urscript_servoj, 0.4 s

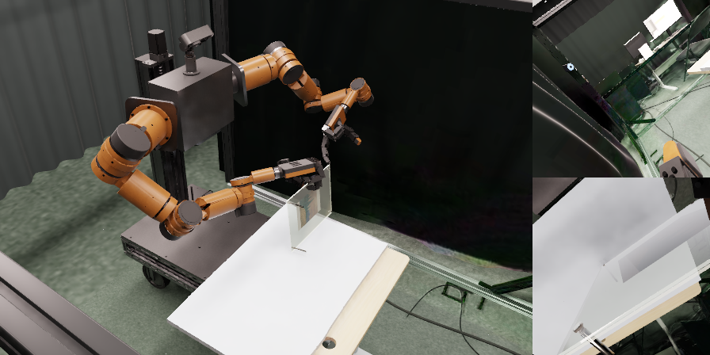R joints 143 -93 20 57 -68 -35 -85, 479 52 215, 28 6 -96, -93 -22 -29, 0, tips -101 -88 133, -88 -100 135, -55 -94 107, -37 -90 43, -19 -109 35. L joints -71 -54 -152 94 -108 -125 -16, 433 510 181, 93 1 -37, 1 -100 0, 151, tips -94 46 167, -183 208 115, -159 232 111, -37 91 43, -19 109 35. Camera 1210 -1358 1351, -46 68 -56, 83 56 0
servoj([2.5000, -1.6281, 0.3417, 0.9960, -1.1829, -0.6127, -1.4862]) # right
rq_move(255) # right
set_thumb([-0.101, -0.088, 0.133]) # right
set_index([-0.088, -0.100, 0.135]) # right
set_middle([-0.055, -0.094, 0.107]) # right
set_ring([-0.037, -0.090, 0.043]) # right
set_little([-0.019, -0.109, 0.035]) # right
servoj([-1.2337, -0.9428, -2.6599, 1.6364, -1.8830, -2.1803, -0.2840]) # left
rq_move(0) # left
set_thumb([-0.094, 0.046, 0.167]) # left
set_index([-0.183, 0.208, 0.115]) # left
set_middle([-0.159, 0.232, 0.111]) # left
set_ring([-0.037, 0.091, 0.043]) # left
set_little([-0.019, 0.109, 0.035]) # left

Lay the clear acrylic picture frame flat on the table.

servoj([2.4990, -1.6280, 0.3336, 0.9848, -1.1981, -0.6150, -1.4635]) # right
set_thumb([-0.101, -0.088, 0.132]) # right
set_middle([-0.055, -0.095, 0.108]) # right
set_little([-0.019, -0.110, 0.034]) # right
set_index([-0.183, 0.207, 0.115]) # left
set_middle([-0.159, 0.231, 0.111]) # left
set_ring([-0.037, 0.091, 0.042]) # left
set_little([-0.019, 0.109, 0.034]) # left
